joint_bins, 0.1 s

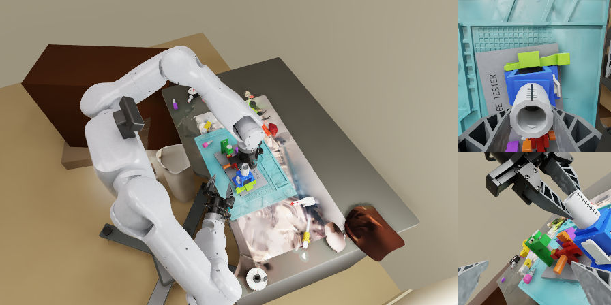R joints -42 -23 -27 -111 102 -44 31, 293 -61 116, 59 81 1, 56 -40 -72, 80. L joints -27 -98 53 -79 -88 35 -37, 405 -40 112, 0 0 -100, -100 6 0, 34. Camera 68 -577 1118, 26 51 -82, 89 -45 0

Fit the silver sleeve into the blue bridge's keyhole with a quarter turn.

128 128 128 128 128 128 128 249 127 126 130 129 139 116 122 57
